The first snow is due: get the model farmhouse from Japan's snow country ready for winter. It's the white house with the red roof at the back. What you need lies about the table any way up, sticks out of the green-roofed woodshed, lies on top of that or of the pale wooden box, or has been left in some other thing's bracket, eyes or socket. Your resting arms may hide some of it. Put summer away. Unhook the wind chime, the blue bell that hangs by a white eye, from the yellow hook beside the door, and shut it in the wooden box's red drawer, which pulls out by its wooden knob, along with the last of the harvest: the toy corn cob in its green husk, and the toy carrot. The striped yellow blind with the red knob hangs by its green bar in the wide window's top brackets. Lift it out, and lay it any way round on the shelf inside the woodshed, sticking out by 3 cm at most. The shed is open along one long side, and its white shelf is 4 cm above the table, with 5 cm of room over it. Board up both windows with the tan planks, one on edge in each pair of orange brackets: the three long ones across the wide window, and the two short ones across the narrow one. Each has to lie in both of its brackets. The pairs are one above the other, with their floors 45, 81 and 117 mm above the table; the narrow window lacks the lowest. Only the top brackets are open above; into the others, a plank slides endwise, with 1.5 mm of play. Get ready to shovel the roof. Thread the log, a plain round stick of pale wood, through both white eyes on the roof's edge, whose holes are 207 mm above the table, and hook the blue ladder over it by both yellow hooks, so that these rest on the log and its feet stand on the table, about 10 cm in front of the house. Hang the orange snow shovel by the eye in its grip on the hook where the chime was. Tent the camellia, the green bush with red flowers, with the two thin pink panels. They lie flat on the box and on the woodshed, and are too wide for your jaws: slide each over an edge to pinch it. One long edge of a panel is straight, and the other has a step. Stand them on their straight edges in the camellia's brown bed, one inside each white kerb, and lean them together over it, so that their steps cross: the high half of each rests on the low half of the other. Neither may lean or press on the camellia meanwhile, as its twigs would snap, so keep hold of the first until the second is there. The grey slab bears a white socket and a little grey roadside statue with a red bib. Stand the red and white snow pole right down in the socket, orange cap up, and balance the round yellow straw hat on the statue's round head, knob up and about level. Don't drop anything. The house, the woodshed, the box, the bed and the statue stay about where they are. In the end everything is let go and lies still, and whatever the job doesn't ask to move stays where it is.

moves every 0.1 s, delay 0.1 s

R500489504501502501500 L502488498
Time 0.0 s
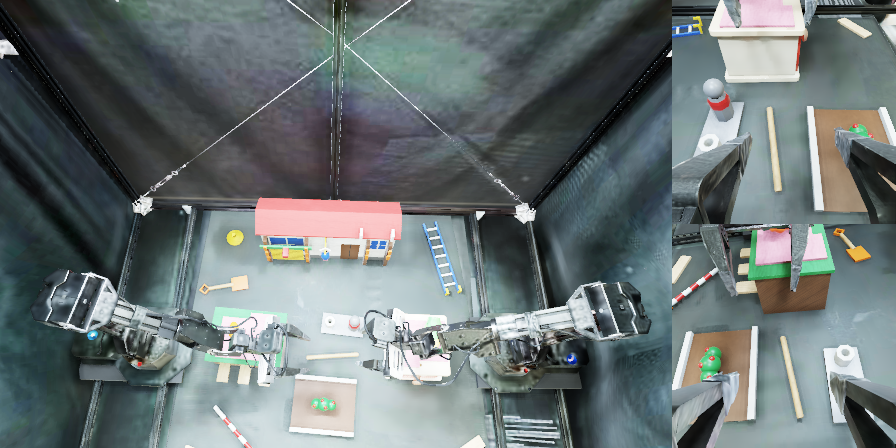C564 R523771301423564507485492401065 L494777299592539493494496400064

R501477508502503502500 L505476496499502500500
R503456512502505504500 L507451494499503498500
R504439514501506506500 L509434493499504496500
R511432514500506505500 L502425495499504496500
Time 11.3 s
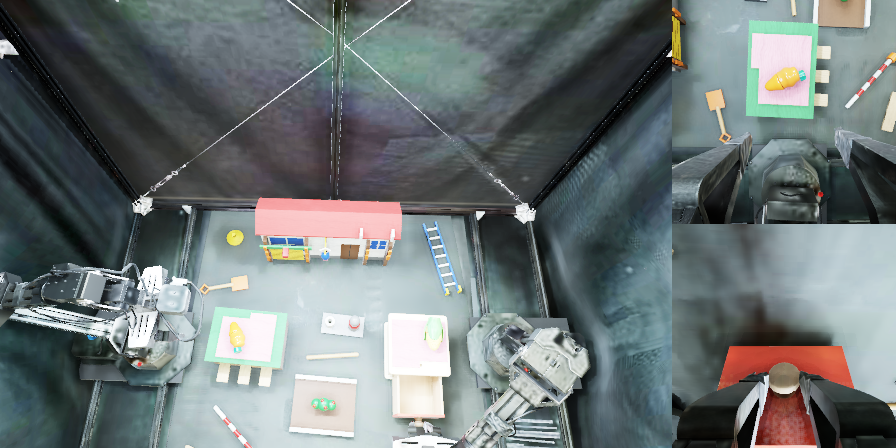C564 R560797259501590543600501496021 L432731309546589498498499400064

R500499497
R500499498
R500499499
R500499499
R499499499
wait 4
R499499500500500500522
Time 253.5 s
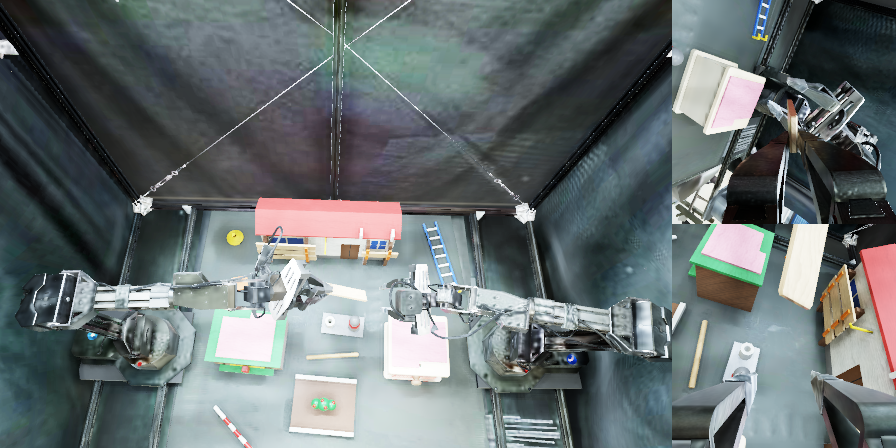C564 R534751326418553522501540408038 L505732324583550523537418544004

R497497506516495520500 L499500498497500499496
R501497503518496520500 L501503499
R503496501521496521500 L502504499
R504495498522496524500 L502504499
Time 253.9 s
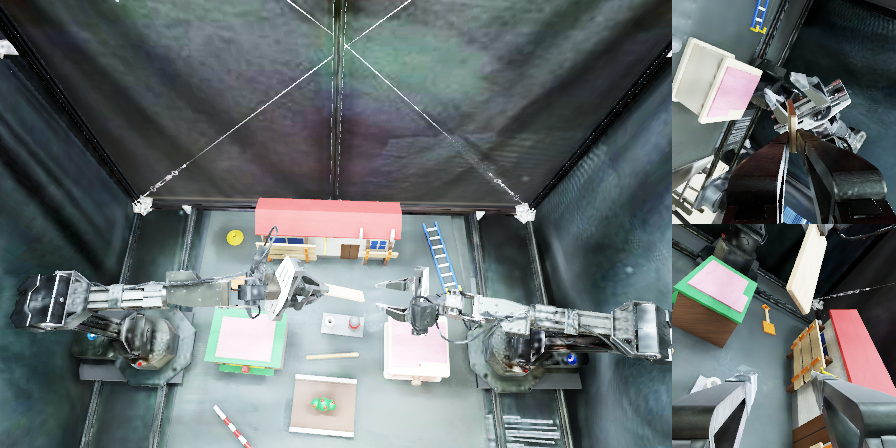C564 R533749327406523525494561421038 L504731324584549523536418546004

R503495495522496526500 L503503499
R500495491522495526500 L502504499
R498493488522494526500 L502504499
R499493487520494523500 L502504499
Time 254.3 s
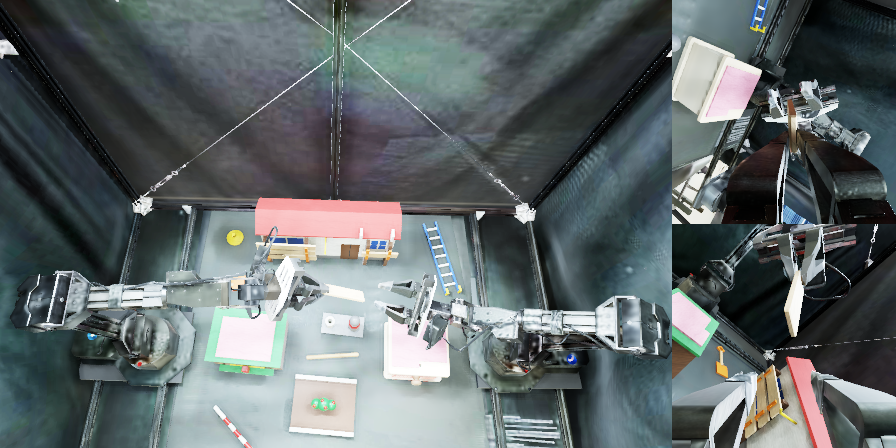C564 R532744325403485521475576440038 L505731324584549522535418546005

R501494487517495520500 L502503499
R504498492512497514500 L501502499
R505500495509499510500
R505504498504500504500
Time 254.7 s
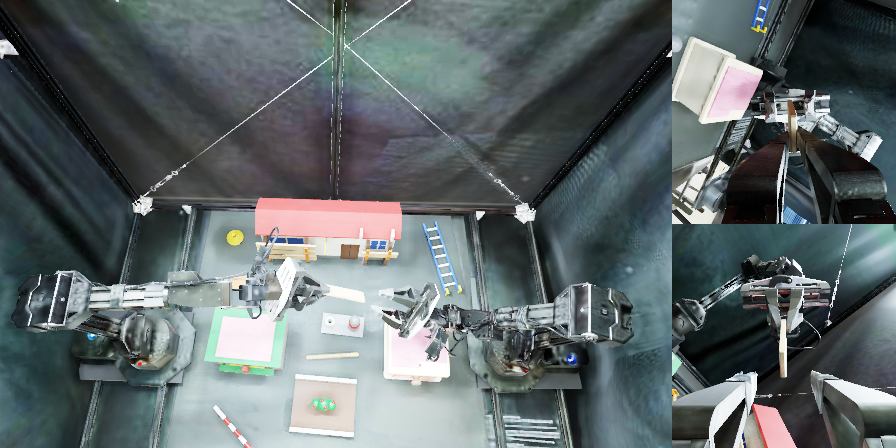C564 R531741321408461511461579452038 L505732324584550522536419546005

R504505500
R503505501
R503506501
R503506501
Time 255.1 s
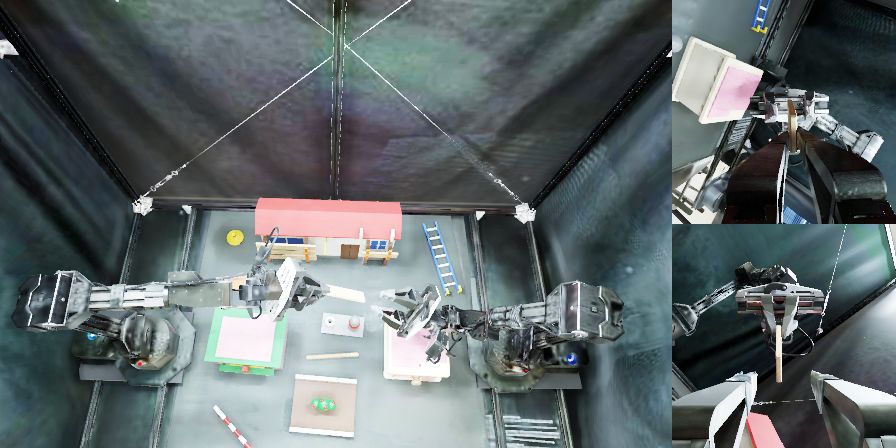C564 R532741320409460510460579453038 L505732324584550522536419546005

R503507501
R503505501
R502504501
R501502501
hold
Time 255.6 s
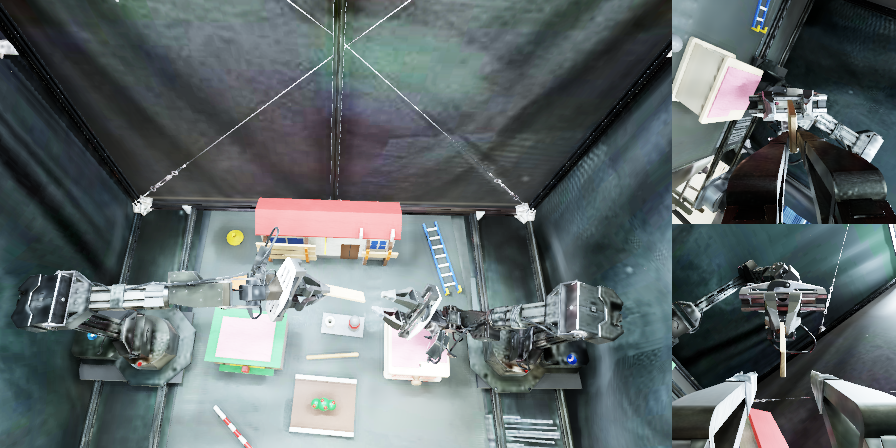C564 R532742321409461511461579453038 L505732324584550522536419546005

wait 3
R490496502503501502500
R480492505505503503500
R474487505505503504500
R474485504504502504500
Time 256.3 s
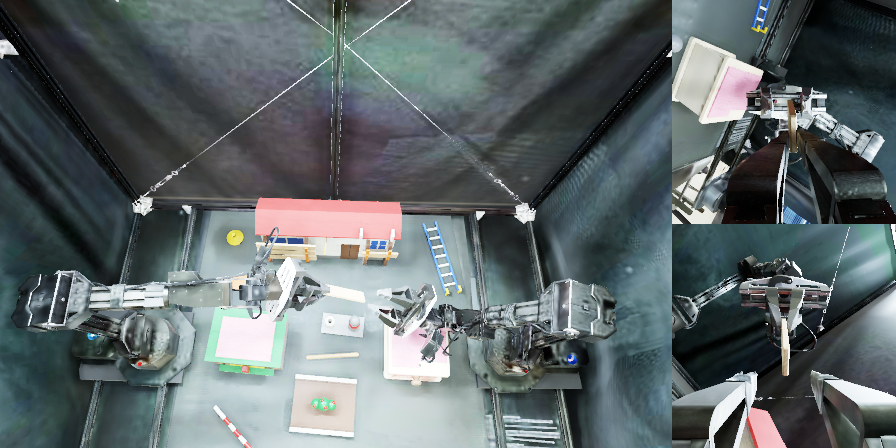C564 R528741323409459512458580458038 L505732324584550522536419546005

R479486501503500503500
R483488500
R490491499
R494493498
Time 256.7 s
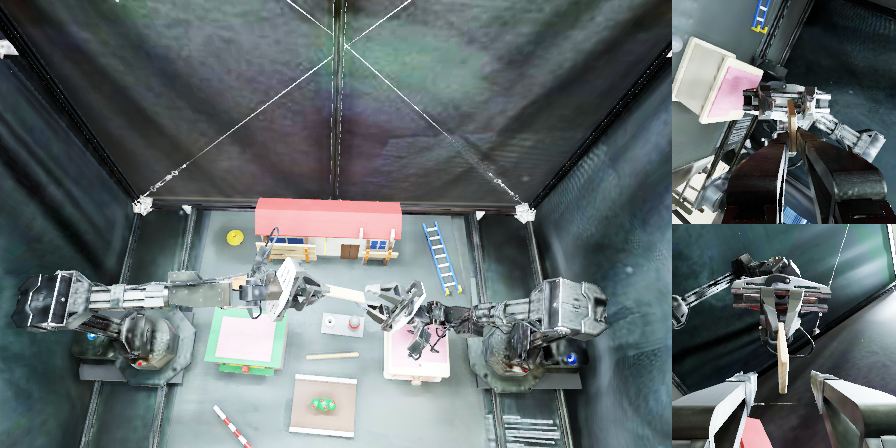C564 R523739324410458512457581459038 L505732324584550522536419546005

R496494498501500501492
R496494498501500501492
R497493497501500502484
R497492498501500502484
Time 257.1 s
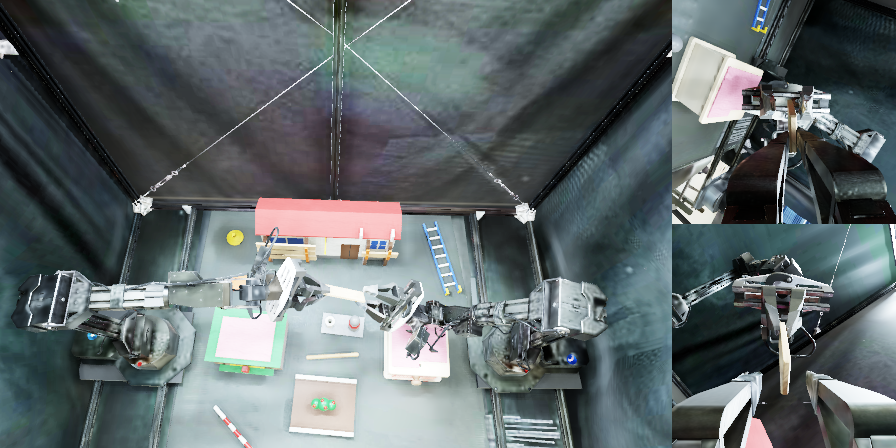C564 R522739324410458512457581460026 L505732324584550522536419546005

R498494498500499502484
R499496499500500501488
R500497499500500501491
R500498499500500501494
